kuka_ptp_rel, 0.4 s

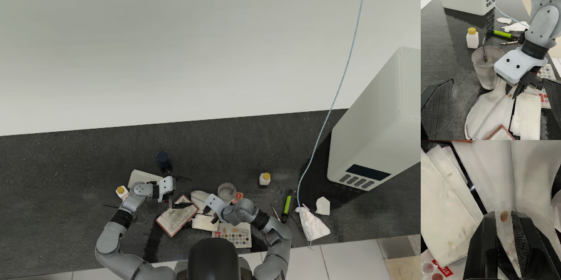R joints -52 -31 41 -7 83 79 -33, 256 -23 19, 25 31 -92, 77 -64 -1, 13. L joints -70 74 -72 10 -74 -6 -62, 296 74 185, 8 -95 -31, -100 -9 2, 82. Camera 14 17 1084, 48 -2 -88, -3 -100 1

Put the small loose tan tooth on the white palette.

R: PTP_REL {A1 -1.88, A2 -2.05, A3 4.32, A4 0.51, A5 2.84, A6 -4.12, A7 -0.36}
R: GRIP(7.2)
L: GRIP(81.8)
